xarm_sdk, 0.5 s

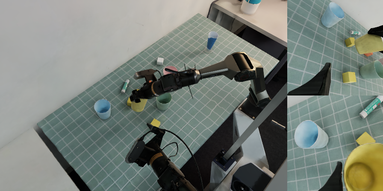R 365 94 145, 53 18 -83, -18 -93 -32, 73. L 199 234 201, 82 -29 -50, 9 -79 61, 98. Camera -30 456 985, 39 -38 -84, -69 -72 0
right.set_servo_cartesian([365.0, 94.1, 144.9, -158.9, -27.7, -21.0])
right.set_gripper_position(622)
left.set_servo_cartesian([198.9, 233.7, 200.5, 129.3, -37.9, 43.7])
left.set_gripper_position(831)

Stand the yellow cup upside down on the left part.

right.set_servo_cartesian([374.4, 61.6, 183.7, -143.2, -8.4, -35.0])
right.set_gripper_position(566)
left.set_servo_cartesian([238.7, 187.6, 239.4, 124.6, -12.6, 47.7])
left.set_gripper_position(799)
